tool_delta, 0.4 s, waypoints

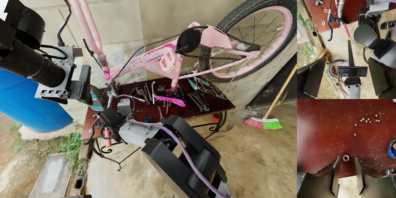R -146 533 349, -1 58 82, 100 -1 2, 30. L -247 244 248, 5 89 46, 99 0 -11, 87. Camera 558, -5 72 70, 100 7 0

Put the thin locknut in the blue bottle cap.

R494495506501500501501 L500500500
